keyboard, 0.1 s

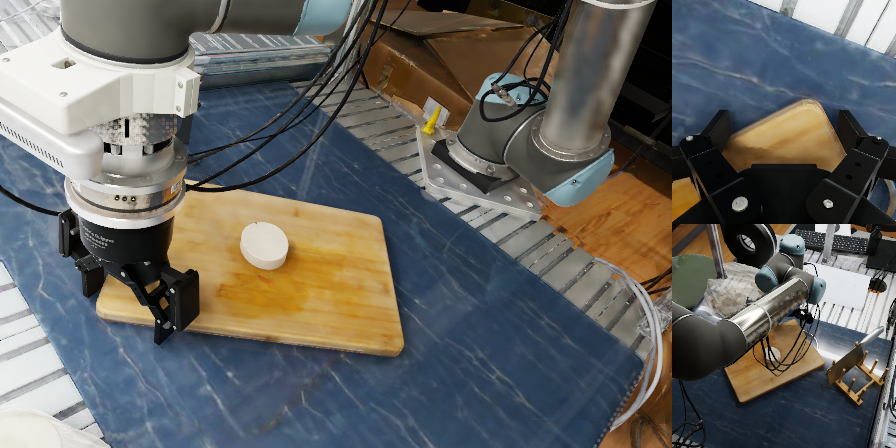R -97 441 316, 0 100 0, -89 0 45, 88. Camera 449, 18 63 76, 96 -28 0

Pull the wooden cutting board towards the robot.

> d6 w6 x1
